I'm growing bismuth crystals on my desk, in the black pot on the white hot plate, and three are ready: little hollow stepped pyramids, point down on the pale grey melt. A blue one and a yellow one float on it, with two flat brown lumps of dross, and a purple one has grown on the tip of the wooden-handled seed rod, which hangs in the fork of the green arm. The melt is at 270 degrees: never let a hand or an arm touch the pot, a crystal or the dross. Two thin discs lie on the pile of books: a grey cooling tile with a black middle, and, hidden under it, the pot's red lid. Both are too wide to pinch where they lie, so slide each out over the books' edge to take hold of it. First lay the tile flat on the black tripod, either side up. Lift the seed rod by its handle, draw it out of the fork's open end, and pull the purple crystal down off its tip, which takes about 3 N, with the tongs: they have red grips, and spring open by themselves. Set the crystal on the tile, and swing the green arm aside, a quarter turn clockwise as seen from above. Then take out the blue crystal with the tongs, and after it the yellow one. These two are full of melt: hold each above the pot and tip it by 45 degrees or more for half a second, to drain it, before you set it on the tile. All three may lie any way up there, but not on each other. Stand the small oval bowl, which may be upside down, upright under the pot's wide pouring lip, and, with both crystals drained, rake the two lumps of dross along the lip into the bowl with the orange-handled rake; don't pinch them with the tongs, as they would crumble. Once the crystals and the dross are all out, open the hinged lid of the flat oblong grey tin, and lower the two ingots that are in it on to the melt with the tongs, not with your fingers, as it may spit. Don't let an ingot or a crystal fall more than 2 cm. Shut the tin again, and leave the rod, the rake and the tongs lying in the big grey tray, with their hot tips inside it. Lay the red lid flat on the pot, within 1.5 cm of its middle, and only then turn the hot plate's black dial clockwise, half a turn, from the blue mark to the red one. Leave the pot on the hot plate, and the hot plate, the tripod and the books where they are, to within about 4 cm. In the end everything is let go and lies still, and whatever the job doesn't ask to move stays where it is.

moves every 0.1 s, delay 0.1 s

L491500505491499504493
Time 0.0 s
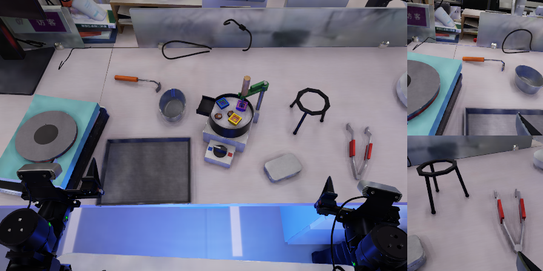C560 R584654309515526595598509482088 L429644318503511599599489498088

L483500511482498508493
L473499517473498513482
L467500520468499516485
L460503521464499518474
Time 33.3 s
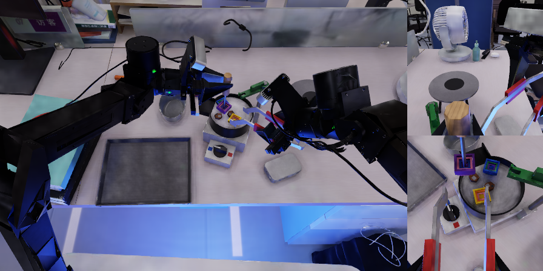C560 R533632335450575544567501574049 L515619351599507508508500400016

R486501513501496501500
R486500513502497501500
R487499512
R489499511
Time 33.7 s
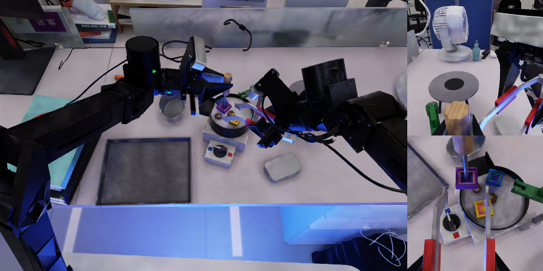C560 R528633338448574543564501577049 L515619351599507508508500400016

R491499510
R492499509
R495499506
R499500504
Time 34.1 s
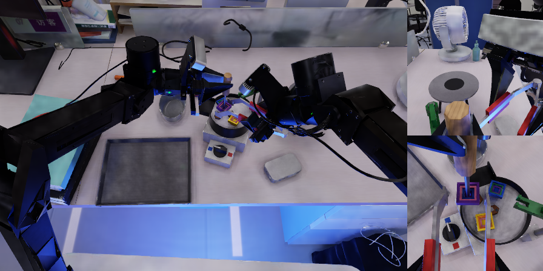C560 R525633341448574543564501577049 L515619351599507508508500400016

R501500503501501500472
R501500503501501500472
R500500502500500500482
R500500501500500500483
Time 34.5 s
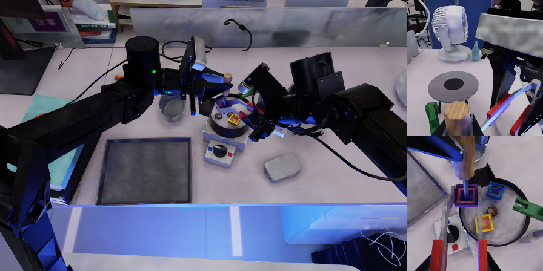C560 R525632341448574543564500577037 L515619351599507508508500400016

R500500501500500500483
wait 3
R500503500 L500494501
R500507500 L500487500
R500510500 L500483500
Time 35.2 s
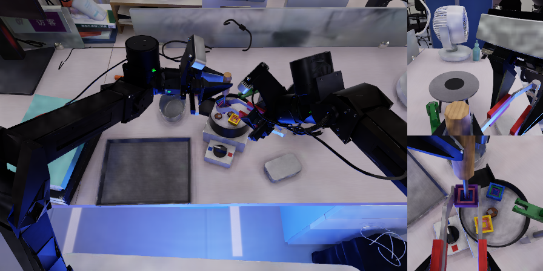C560 R525634342448574543564500577037 L515617352599508509509500400016

R500511500 L500481498
R499508501 L500483498
R499507502 L499486498
R499504502 L500492498
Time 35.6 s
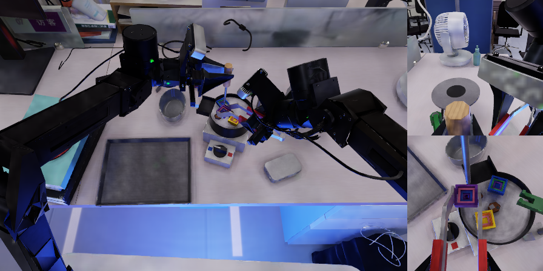C560 R525637341448575542564501577037 L515611352599507508508501400016

R499501502 L500496498
R499499503
R500499502
hold
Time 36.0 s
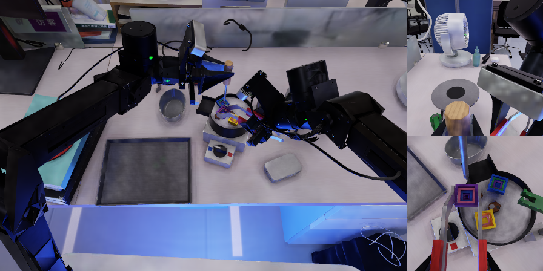C560 R525638341448574542564501577037 L515610352599507508508500400016

hold
hold
hold
hold
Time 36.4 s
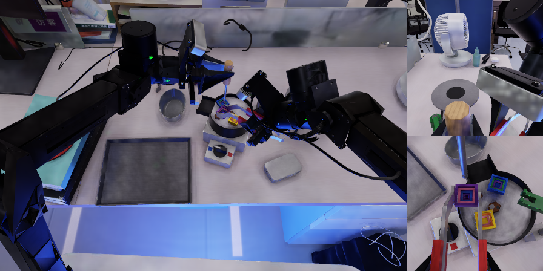C560 R525638342448574543564500577037 L515610352599508509509500400016

hold
hold
hold
R509496496500503500490
R517492493500506500490
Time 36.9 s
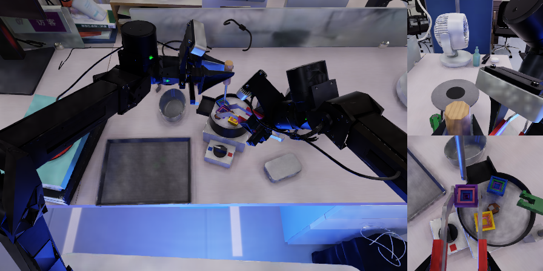C560 R527637341449574544565500576037 L515610352599507509509500400016

R533488491500512500490
R543488490500516500490
R550493501499520499490
R551498512499522500490
